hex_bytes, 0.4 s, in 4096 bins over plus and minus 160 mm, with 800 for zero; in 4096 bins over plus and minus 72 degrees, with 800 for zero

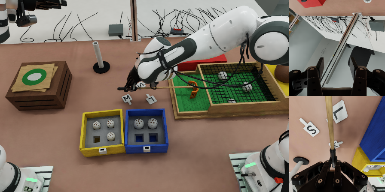R -101 774 630, -51 86 -3, 5 0 -100, 17. L -357 396 789, 64 45 62, -76 46 46, 50. Camera 869, 0 80 60, 100 0 0

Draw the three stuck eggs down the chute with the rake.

80B7FB7FA800800800FFE8008008008008008006EE
